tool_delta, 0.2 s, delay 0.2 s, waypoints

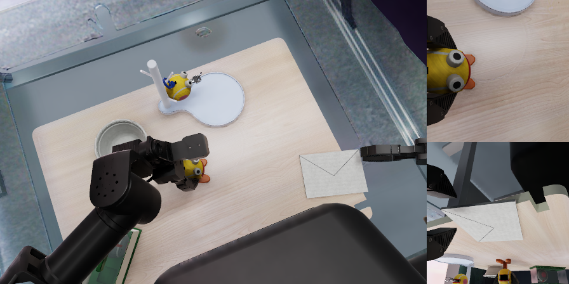R 427 886 192, -86 50 6, -50 -87 4, 46. L -57 843 142, 30 95 8, 18 2 -98, 56. Camera 904, 0 97 25, 100 0 0

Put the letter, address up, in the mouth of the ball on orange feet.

R500500516500500500499 L498503502499500500484
